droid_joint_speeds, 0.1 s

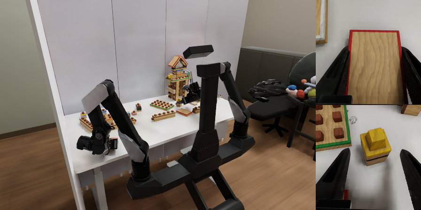R joints 19 119 -32 -59 -7 2, 425 -203 46, 85 19 -50, 22 -97 0, 62. L joints 54 113 -11 -25 -64 76, 231 397 12, 76 -46 -47, -51 -86 1, 63. Camera -638 602 613, 79 -45 -41, -49 -87 0

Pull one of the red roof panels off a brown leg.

[-0.17, 0.00, 0.02, -0.03, 0.47, -0.25, 0.35, -0.05, 0.01, -0.02, 0.02, 0.11, -0.06, 0.15]
